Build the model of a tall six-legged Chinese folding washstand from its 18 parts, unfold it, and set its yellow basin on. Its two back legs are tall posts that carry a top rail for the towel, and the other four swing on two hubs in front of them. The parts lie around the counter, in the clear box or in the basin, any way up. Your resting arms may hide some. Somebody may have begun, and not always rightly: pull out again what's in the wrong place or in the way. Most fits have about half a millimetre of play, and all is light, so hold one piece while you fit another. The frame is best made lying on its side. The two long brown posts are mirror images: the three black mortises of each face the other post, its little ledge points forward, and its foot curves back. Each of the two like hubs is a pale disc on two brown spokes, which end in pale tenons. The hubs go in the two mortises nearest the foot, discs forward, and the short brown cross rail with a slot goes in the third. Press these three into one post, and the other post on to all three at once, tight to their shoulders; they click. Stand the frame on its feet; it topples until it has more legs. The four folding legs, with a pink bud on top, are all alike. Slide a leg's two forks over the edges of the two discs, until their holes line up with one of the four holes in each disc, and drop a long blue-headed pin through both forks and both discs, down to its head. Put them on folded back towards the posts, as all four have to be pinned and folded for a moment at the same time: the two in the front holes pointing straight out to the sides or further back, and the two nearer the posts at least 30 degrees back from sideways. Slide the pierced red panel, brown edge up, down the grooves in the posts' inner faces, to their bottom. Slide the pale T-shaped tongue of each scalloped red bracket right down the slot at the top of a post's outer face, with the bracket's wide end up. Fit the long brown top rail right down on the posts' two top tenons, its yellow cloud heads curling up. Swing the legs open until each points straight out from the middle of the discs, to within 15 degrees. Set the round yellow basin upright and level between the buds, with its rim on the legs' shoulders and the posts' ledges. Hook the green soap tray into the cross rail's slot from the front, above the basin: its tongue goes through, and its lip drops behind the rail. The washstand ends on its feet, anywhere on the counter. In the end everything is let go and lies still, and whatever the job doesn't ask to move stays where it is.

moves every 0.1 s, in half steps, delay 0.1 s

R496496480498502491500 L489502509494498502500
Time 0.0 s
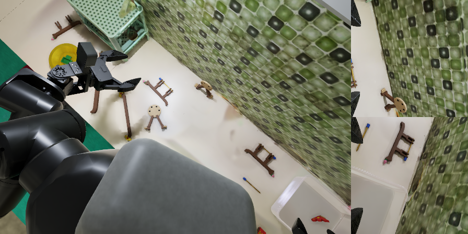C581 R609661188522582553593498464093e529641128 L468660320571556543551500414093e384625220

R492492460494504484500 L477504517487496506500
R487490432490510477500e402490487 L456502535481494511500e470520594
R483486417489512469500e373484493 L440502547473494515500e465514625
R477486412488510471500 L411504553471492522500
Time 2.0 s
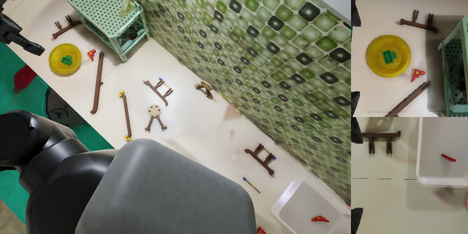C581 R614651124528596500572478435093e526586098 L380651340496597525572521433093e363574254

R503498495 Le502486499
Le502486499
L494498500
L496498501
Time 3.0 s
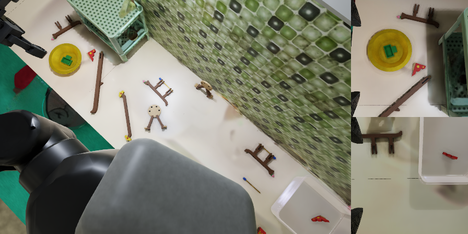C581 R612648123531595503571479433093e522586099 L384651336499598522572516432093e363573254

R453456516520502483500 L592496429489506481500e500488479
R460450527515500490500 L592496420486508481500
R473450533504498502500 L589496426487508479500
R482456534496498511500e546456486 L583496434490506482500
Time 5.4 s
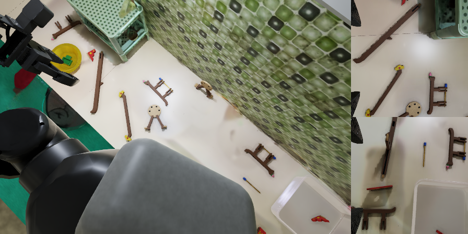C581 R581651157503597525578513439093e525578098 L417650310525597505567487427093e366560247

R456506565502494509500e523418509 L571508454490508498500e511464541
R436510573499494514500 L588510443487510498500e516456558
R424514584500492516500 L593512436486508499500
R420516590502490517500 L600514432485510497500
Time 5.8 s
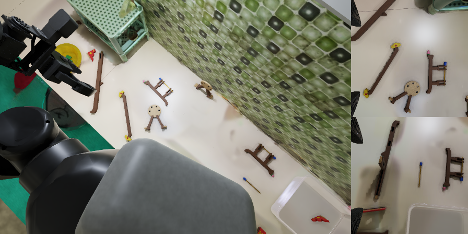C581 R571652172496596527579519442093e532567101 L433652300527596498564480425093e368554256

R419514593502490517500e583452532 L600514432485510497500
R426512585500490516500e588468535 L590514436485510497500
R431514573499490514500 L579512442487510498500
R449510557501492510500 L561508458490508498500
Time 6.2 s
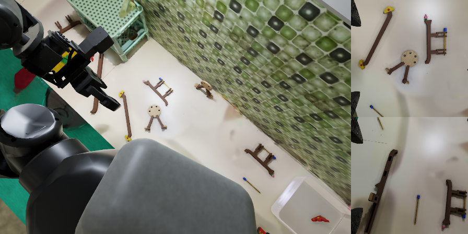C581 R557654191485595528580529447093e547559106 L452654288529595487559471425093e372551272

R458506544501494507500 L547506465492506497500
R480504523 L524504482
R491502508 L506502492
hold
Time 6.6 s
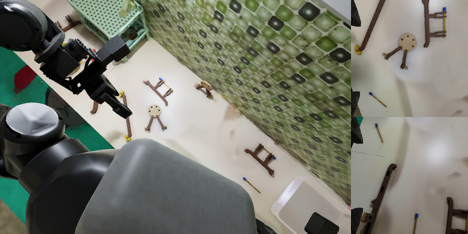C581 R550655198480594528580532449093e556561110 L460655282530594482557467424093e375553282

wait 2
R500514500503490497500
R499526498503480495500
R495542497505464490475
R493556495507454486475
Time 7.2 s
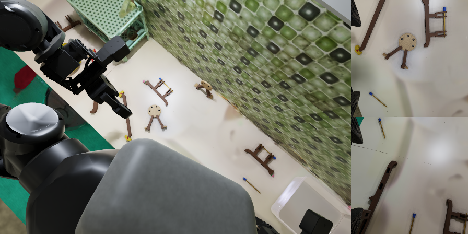C581 R551659198481594528586530459091e559563110 L460655282530594482556467424093e375553282

R490564495507448486460
R486568493507446486471
R486568493507446486469
R482564492505448488480
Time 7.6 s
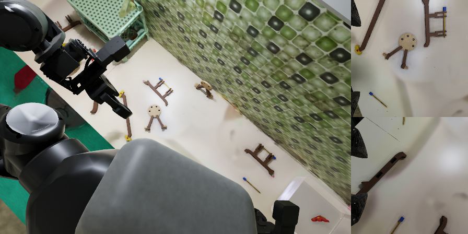C581 R552673197483595525598519495051e565570113 L460655282530594482556467424093e375553282

R482562489505450490485
R481562487503450492493
R480564483501450492500
R478566484502450493500
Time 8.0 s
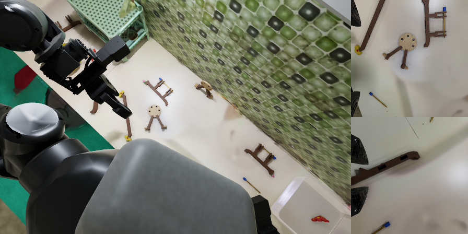C581 R551686195484596523594508532034e570574116 L460655282530594482556467424093e375553282

R480562483503454495500
R483558480500460494500
R486544483499470496500
R488534489500476497500
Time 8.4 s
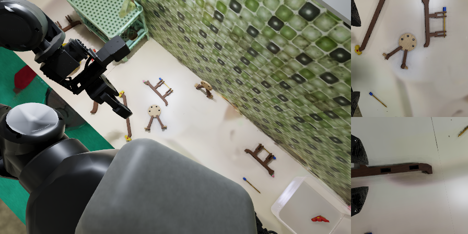C581 R549697194483597520580501560034e575578120 L460655282530594482556467424093e375553282

R495518491499488498500
R495508491
R497502497
hold
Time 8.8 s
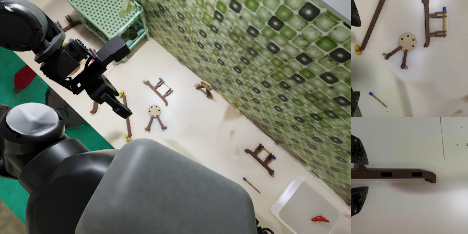C581 R549700193483597519575500566034e576580121 L460655282530594482556467424093e375553282

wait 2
R496510501
R495522504
R492534507
R491542505
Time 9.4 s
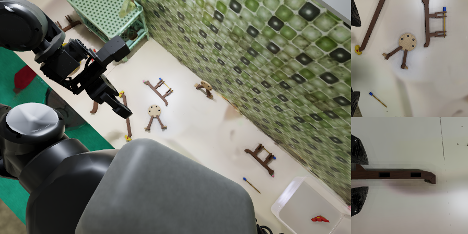C581 R548703193483597519575500566034e578583123 L460655282530594482556467424093e375553282

R490540504
R493534504
R495524504
R497518503
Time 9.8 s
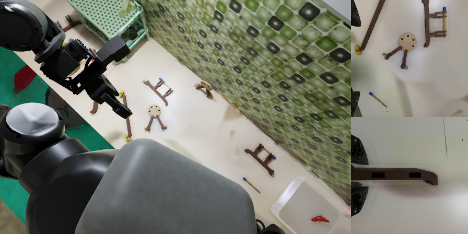C581 R546710195483597519575501566034e580590126 L460655282530594482556467424093e375553282

R499510498
hold
hold
hold
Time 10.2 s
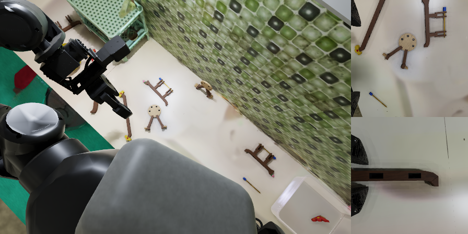C581 R546712195483597518575501566034e581591127 L460655282530594482556467424093e375553282

hold
R500500500500500500467
R500500500500500500467
R500500500500500500476
R500500500500500500485
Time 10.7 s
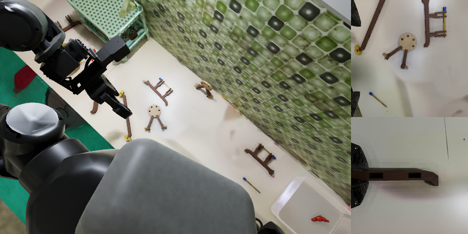C581 R546712195483597518575501566016e580591127 L460655282530594482556467424093e375553282

R500500500500500500485
R500500500500500500485
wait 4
R501488502
R501476502
R497464521
R494460539503498500490
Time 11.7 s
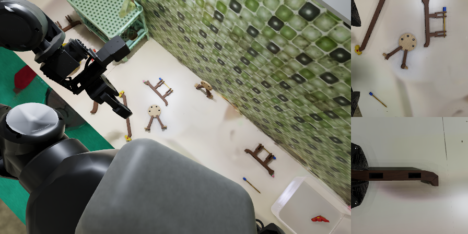C581 R546709195483597518575502566016e581591128 L460655282530594482556467424093e375553282

R484468582504494499490
R479482608
R468490644506494500490
R473498653506494500490
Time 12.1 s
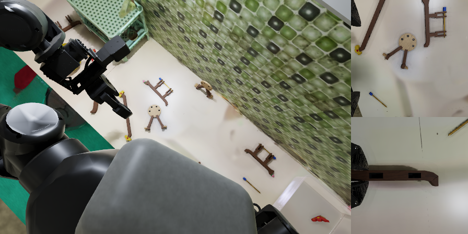C581 R542705209482597516574502567016e585601139 L460655282530594482556467424093e375553282

R473500658506492500490
R474502654504494499490
R473502653503496497490
R471502650502496499490e482526653
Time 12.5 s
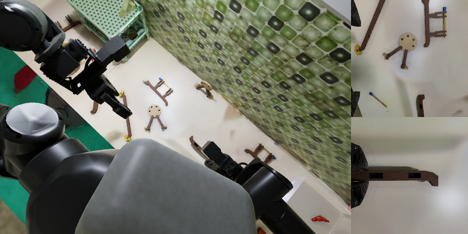C581 R536706239482597517571501570016e587618169 L460655282530594482556467424093e375553282

R471502641503494500490e481504640
R482502632503496497490
R486504597
R488502571502498499490
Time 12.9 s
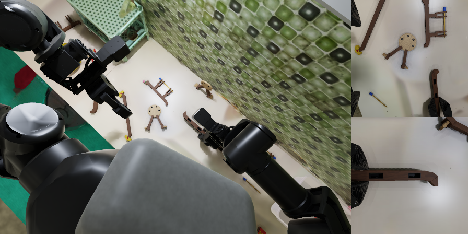C581 R530707265481597518569500572016e583621194 L460655282530594482556467424093e375553282

R498502534e494484536
R502498514e502484517
R505498503
R503498503
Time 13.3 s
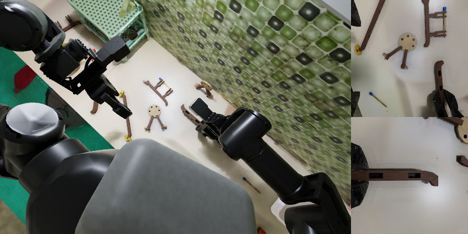C581 R529708272481597518569500573016e581620202 L460655282530594482556467424093e375553282

hold
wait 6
R498506501
R498512501
R500520500
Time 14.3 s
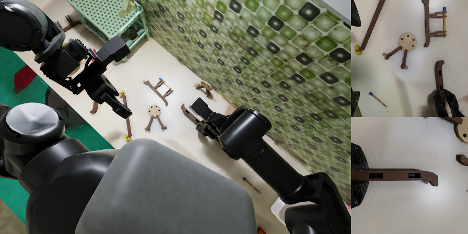C581 R529708272481597518568500573016e581619202 L460655282530594482556467424093e375553282

R500526497
R499522496e502492506
R499514496e504490507
R504506499
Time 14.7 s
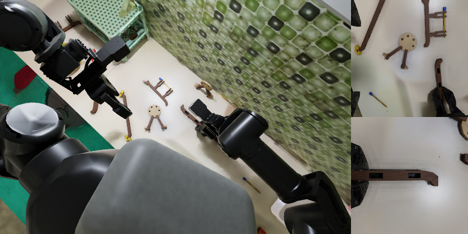C581 R528712272481597518569500573016e581619202 L460655282530594482556467424093e375553282

hold
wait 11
R503502500500498500515
R503502500500498500515
R503502497499500498513
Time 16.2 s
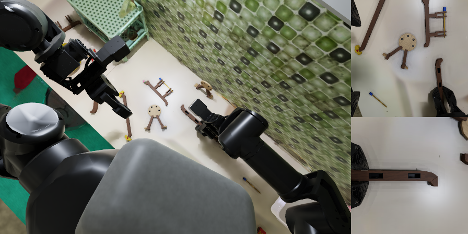C581 R528712272481597518568500573020e581619203 L460655282530594482556467424093e375553282

R502500499500500500506
hold
hold
hold
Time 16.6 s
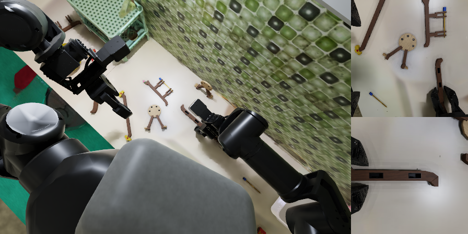C581 R529712272481597518568500574029e581618203 L460655282530594482556467424093e375553282

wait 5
R500496500 L502516496503506497494
R500494500 L502532490508510493494
R502484499 L502554475509516489469
R503474497 L501568467512520487472
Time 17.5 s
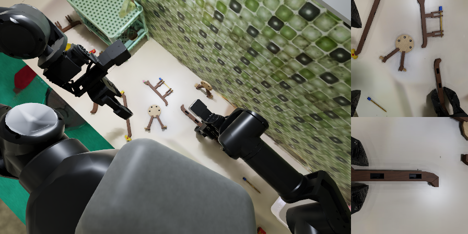C581 R529712272481597518568500574029e582618202 L460660283532594485551470419086e374555282

R507454499 L503578458511524485460
R509440498 L503584455513524484469
R507432502e519460507 L502588451513524484464e494550518
R505434503e518456511 L497592442511524485475e501556531
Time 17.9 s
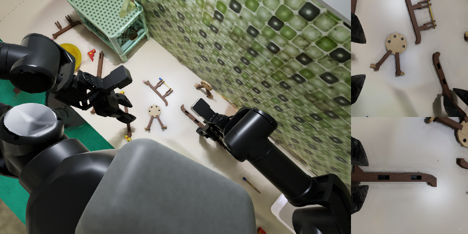C581 R530703270481597517568501574029e584615202 L461677279540591493532478408042e373562284

R508446506 L500592448512524487485
R505460503 L491594450515524490495
R500480503 L492578457512520492500
R501492504e506472510 L490564461506514495500
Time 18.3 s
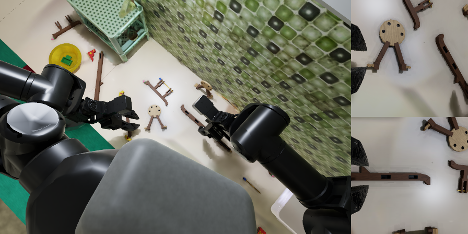C581 R530693270481597518568500574029e586609203 L462694272549587497513489401023e375574292

Re506474510 L494534481503508497500
R510500502 L492512488
R506502500
R503500500
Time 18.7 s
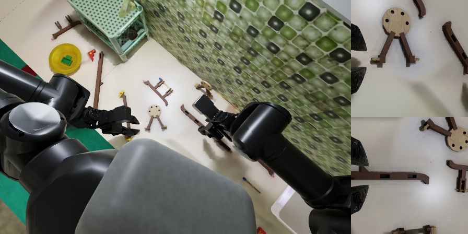C581 R530693270481597518567500574029e587606204 L462700269550586496508491401023e377579296

R500500500
hold
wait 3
L506510500
L511522501
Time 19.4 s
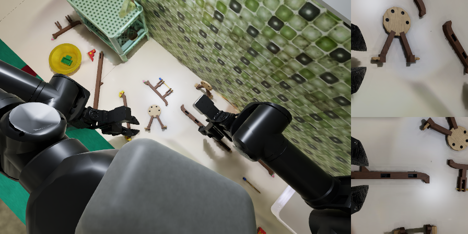C581 R531693270481597518568500574029e587606204 L462700269550586496508491401023e378580297

L518534500
L524540500
L524538500
L520534501
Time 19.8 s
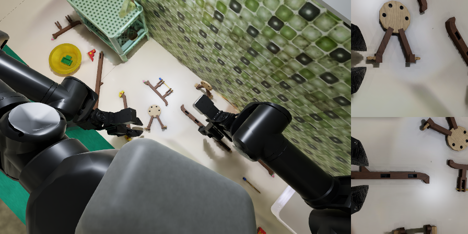C581 R530693270481597518568500574029e587606204 L465707268550587496508491401023e382587302

L514524501
L511516501
L507508502
L503504503
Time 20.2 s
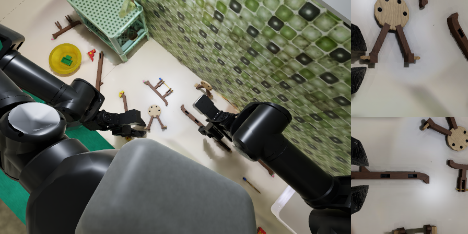C581 R530693270481597518568500574029e587606204 L467711268550586496507491401023e385592305

L503502503
hold
hold
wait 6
L500500500500500500477
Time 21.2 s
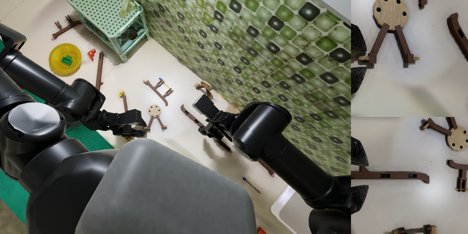C581 R530693270481597518568500574029e587606204 L468711268550586496507491401023e386593305

L500500500500500500477
L500500500500500500485
L500500500500500500495
L500500500500500500495
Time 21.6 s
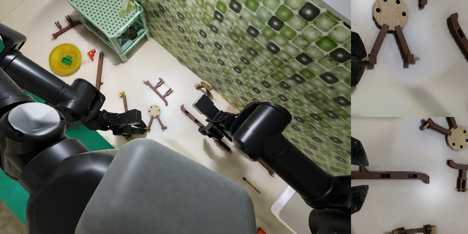C581 R530693270481597518568500574029e588605202 L468711268550586496507491401006e385593305

L500500500500500500495
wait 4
R511486491503500503500 L500488500
R523472480505500506500 L500476500
R545456466512502511500 L504462499503508497495
R556448454517500517500 L510454499503516495495
R573456434520500520500e536442321 L519456497506530489495
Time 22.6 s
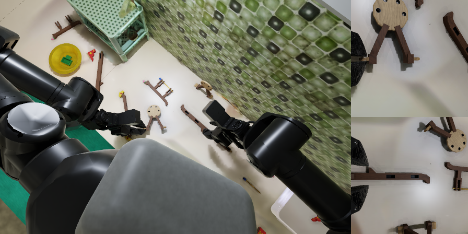C581 R535686266474593524568500574029e592601189 L467706268550586494503492400006e383589303

R579464426521500521500 L524462498511542485495
R581496419518502521500 L526472493516552481495
R577520423518502521500 L530478492517558477495
R565560428514504519500 L526482488517560474495
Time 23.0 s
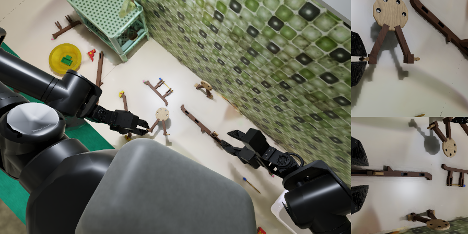C581 R550680254459583539567498575029e594593155 L473699265557580483469501405006e381585301

R563584435512504516500 L523486493519558473495
R544596444506502513500 L522488492519554470495
R539600453504502510500 L525488492521554469495
R524580469502500509500 L525488489522552465495
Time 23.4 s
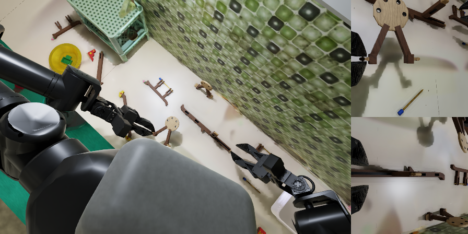C581 R560694244450573547567498574029e590595143 L478695263563571468436524427006e382586302

R519566473500502506500 L528486492523550462495
R510532487 L529488496527548461495
R502514490 L534486500530546458495
L538484504536546459495
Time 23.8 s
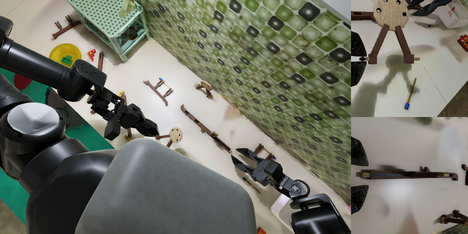C581 R564705240448571548568500573029e590600146 L484692260567559455426554461006e385590305

L545484512541546459495
L551482517546546458495
L554482520550544460495
L554480522550542460495
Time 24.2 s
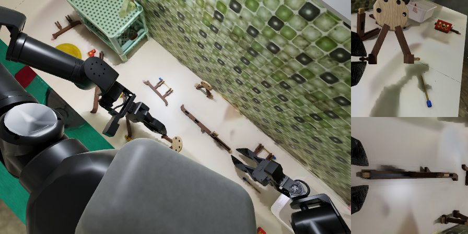C581 R564705240448571548568500573029e590600146 L492690261567554449440580506006e390594309

L555478521548544458495
L555478518548544458495
L557480520550542457495
L557478520550542457495
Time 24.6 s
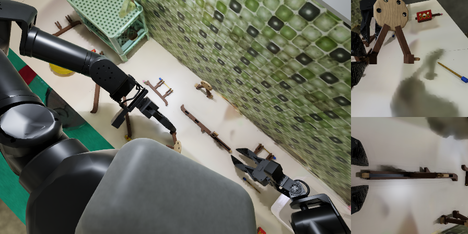C581 R563705240448571548568500573029e590600146 L502687265566553447474583550006e395597312

L555478518550544457495
L555478521549544455495
L554478520547542457495
L554478520549540455495e537500521
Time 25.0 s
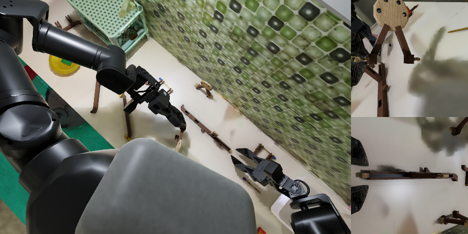C581 R563705240448571548568500573029e590600146 L512683268565552444519560578006e401599315

L555478518549542455495e538500520
L544488515544540459495
L546490516541538459495
L536500514534528468495
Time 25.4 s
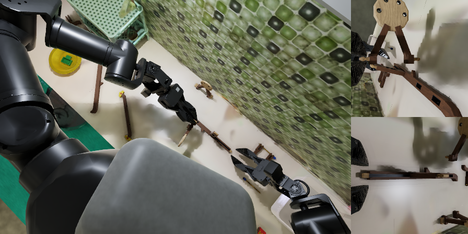C581 R563705240448571548568500573029e590600146 L522680272564551442556520580006e408600319

L530508511524520476495
L515516505512512487495
L506520500505504496495
L500514500
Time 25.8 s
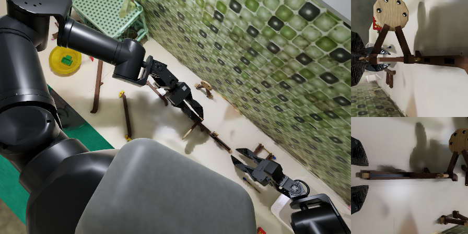C581 R563705240448571548568500573029e590600146 L527681274564550442567499574006e413603320

L500504497
hold
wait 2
R497506505
R491512511
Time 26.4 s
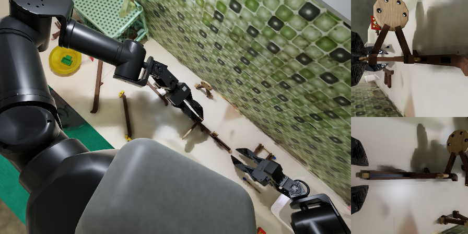C581 R563705240448571548568500573029e590600146 L527682274564550442568499574006e414603320

R483520514
R482526516
R482526516
R483524514
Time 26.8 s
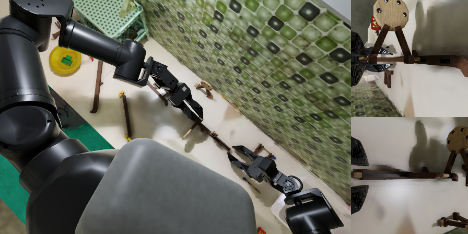C581 R560708243448571548568500573029e590603149 L527683274564550442568499574006e414603320

R489518509
R492514507
R498510501
R500506500
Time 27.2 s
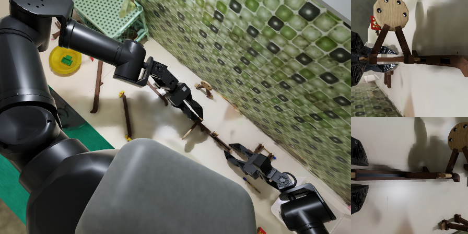C581 R558711245448571548568500573029e590605152 L527683274564550442568499574006e414603320

R503504500500502500471
R501502502500502500471
R500500500500500500479
R500500500500500500485
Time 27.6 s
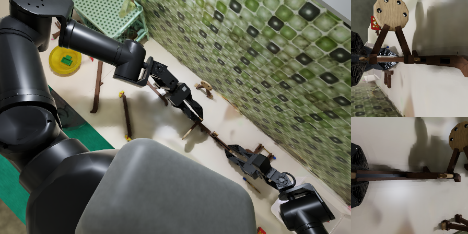C581 R558712245448571548568500573016e590605152 L527683274564550442568499574006e414603320

R501500502500500500485
R501500502498500501485
hold
hold
hold
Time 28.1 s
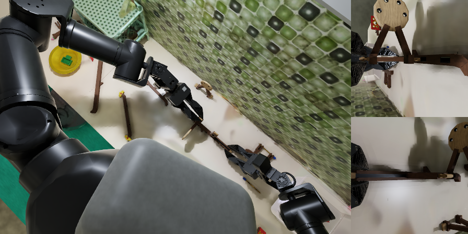C581 R558712245448571548568501573016e590605152 L527683274564550442568499574006e414603320

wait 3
L498502504
L497504505497500500495
L497506508
L498508510496500501495
L498504507
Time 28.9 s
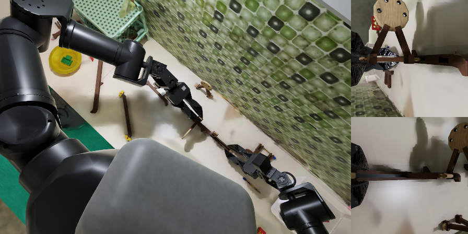C581 R558712245448571548568501573016e590605152 L527683274564549441568500573006e414604320

L498504504
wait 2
L500502503
L500504503
L501508502
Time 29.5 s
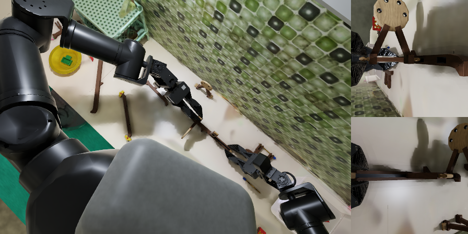C581 R558712245448571548568501573016e590605152 L526684275564549440568501573006e414604320

L501510502
L498512501
L498514501
L498516501
